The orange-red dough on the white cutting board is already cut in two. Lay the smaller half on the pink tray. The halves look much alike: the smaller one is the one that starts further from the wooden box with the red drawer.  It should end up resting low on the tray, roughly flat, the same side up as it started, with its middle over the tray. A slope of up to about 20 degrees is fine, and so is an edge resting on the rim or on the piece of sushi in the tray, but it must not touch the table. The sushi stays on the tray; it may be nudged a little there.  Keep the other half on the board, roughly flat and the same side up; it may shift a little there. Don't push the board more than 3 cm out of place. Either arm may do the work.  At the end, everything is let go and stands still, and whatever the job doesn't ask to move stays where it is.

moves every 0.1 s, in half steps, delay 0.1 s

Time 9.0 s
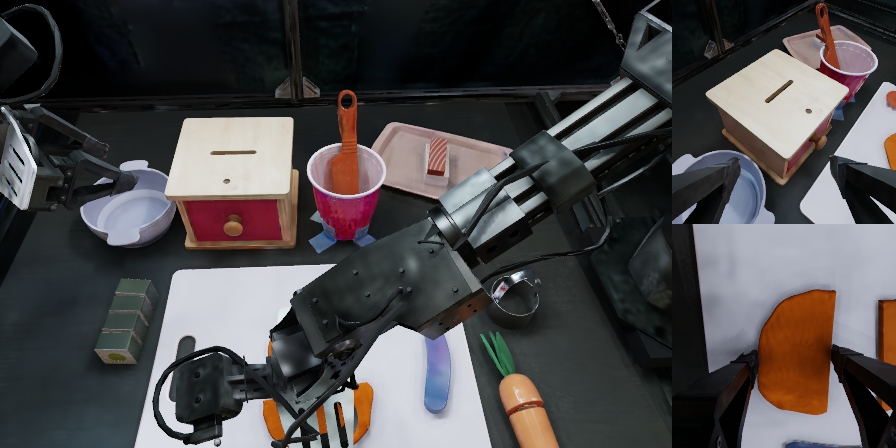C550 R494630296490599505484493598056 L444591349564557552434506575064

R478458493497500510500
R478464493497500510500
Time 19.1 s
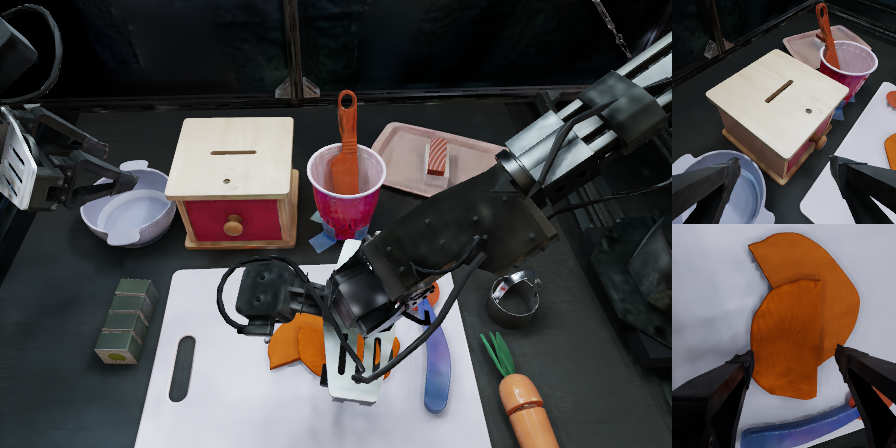C550 R502626315484596521512481597063 L444591349564557552434506575064

R492482496
R492482496
R494484498
R496488498
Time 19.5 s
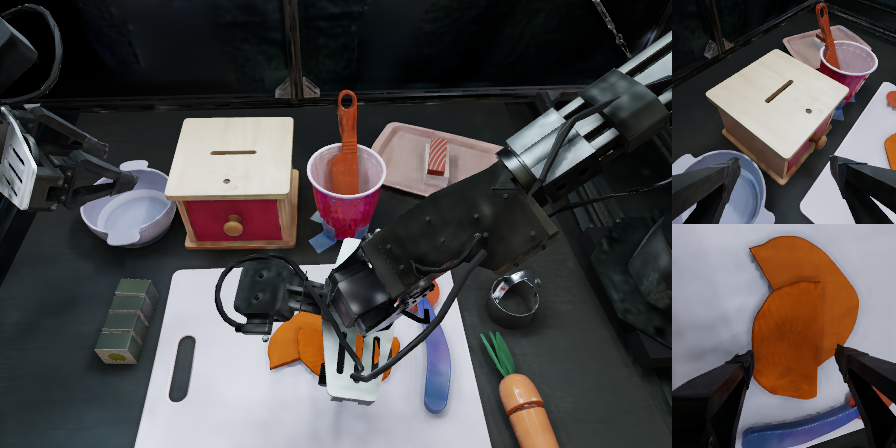C550 R502625315483596521512481597063 L444591349564557552434506575064

R498494498
R498496498
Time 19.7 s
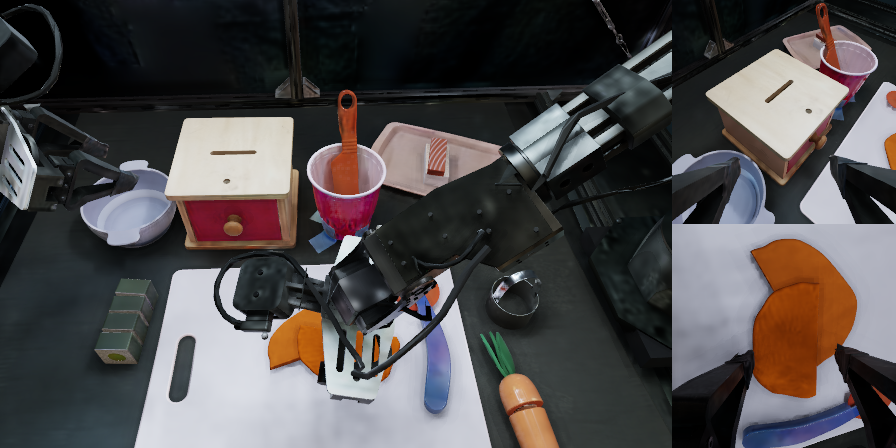C550 R502625315482596521512481597063 L444591349564557552434506575064

hold
hold
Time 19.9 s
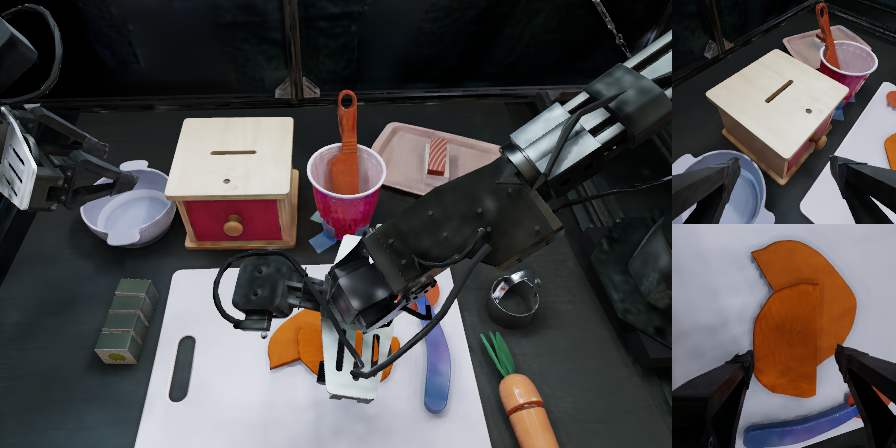C550 R501624315482596521512481597063 L444591349564557552434506575064

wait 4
R502506500
R502510498
R500512498
R502516498
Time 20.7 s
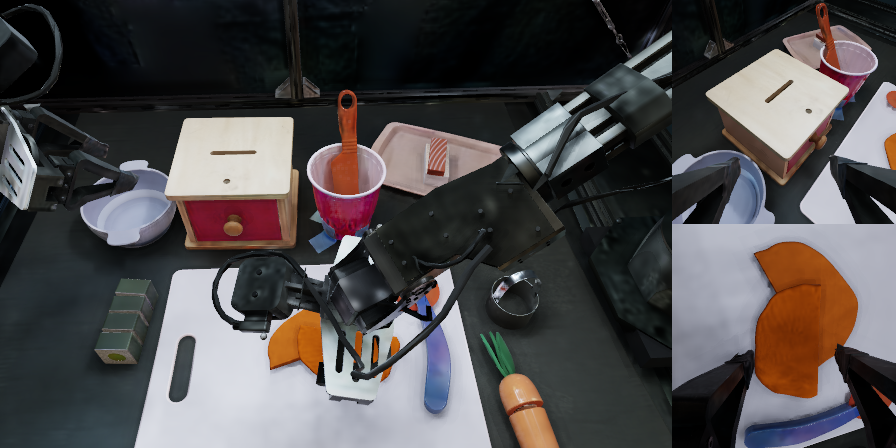C550 R501624314481596520512482598063 L444591349564557552434506575064

R504520500
R506524502
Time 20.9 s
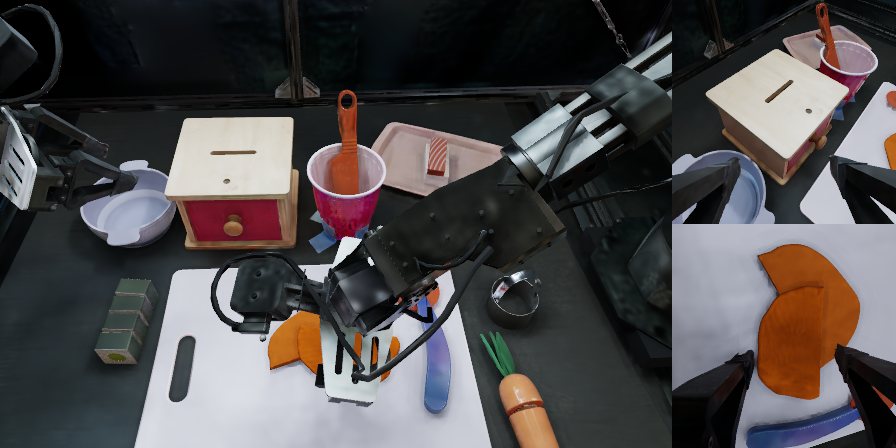C550 R501624314480596520512482598063 L444591349564557552434506575064

R508528504
R510530505
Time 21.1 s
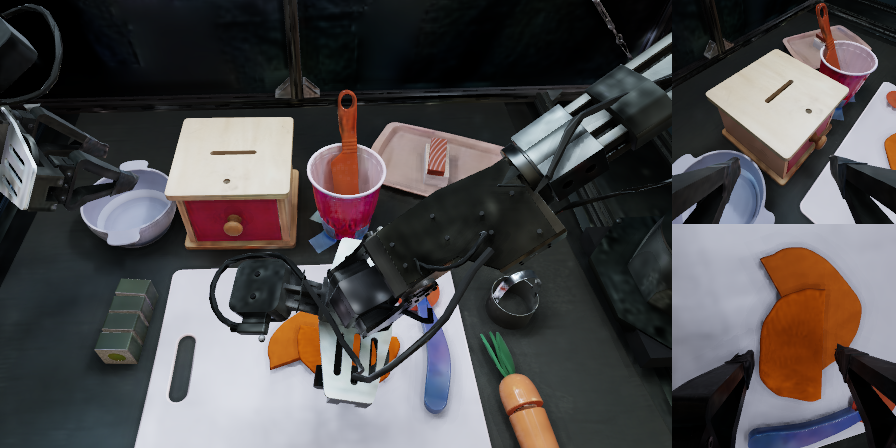C550 R500625314480596520512482598063 L444591349564557552434506575064

R512530505500500494500
R512532505500500494500
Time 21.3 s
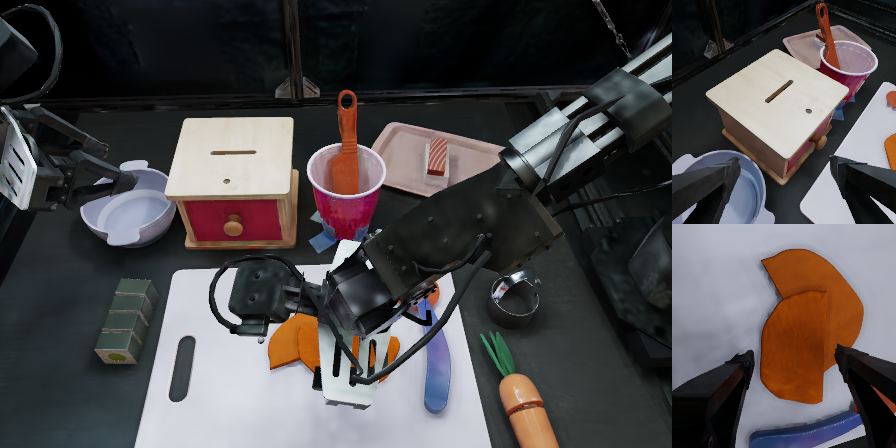C550 R500625313480596519512483598063 L444591349564557552434506575064

R512532507502502494500
R514532509502502494500
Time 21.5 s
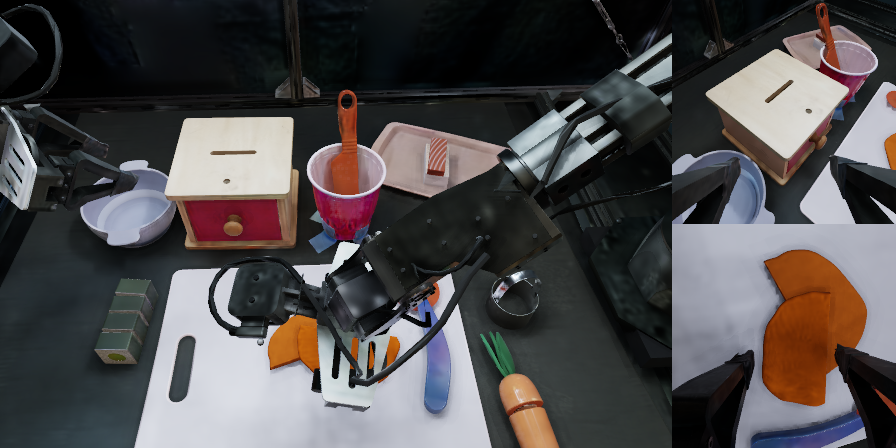C550 R500626313479596519512483598063 L444591349564557552434506575064

R514532509502502494500
R514532507502502494500
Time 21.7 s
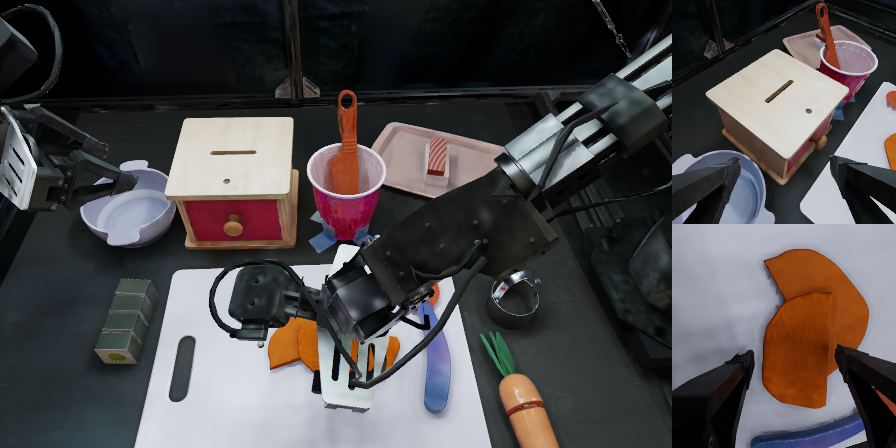C550 R500627313480596519512483598063 L444591349564557552434506575064

R514528507502502494500
R516526507502502494500
